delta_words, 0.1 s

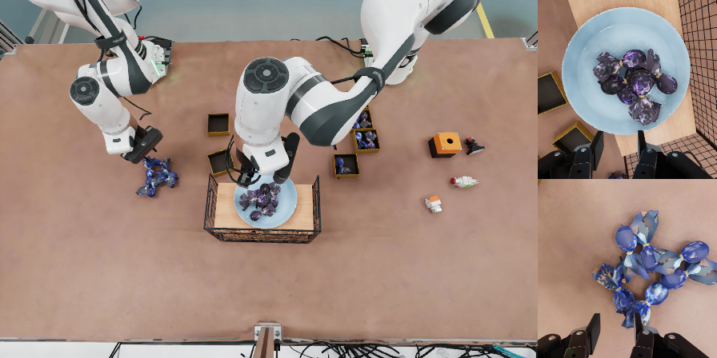R -442 859 420, 0 100 0, -57 0 -82, 39. L -69 676 258, -17 98 -11, -27 -16 -95, 40. Camera 934, -2 94 35, 100 2 0

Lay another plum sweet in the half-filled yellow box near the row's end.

R up 1 away 2 tipaway 0 close 1 L left 3 up 2 near 23 tipnear 2 ccw 4 tipright 1 open 1
